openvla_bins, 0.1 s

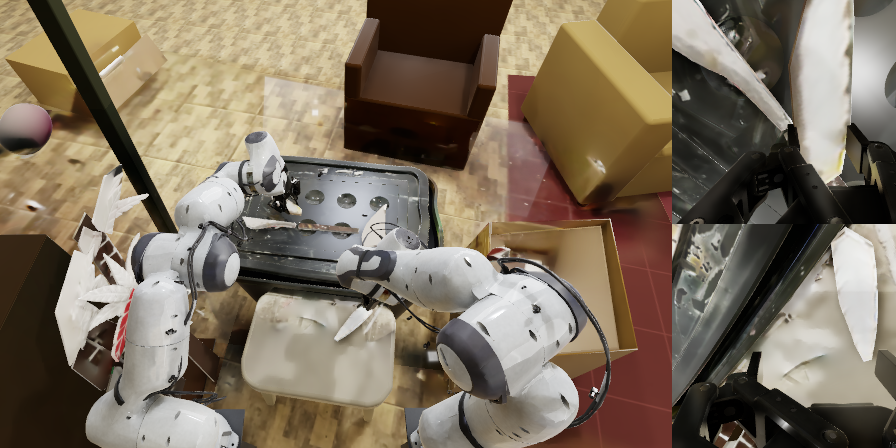R 51 213 1170, -35 53 78, 44 82 -36, 88. L -161 -60 1369, 20 55 81, 64 -70 32, 40. Camera 1177, -1 -56 -83

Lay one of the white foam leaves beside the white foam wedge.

129 134 129 130 131 116 255 126 129 135 128 124 141 1
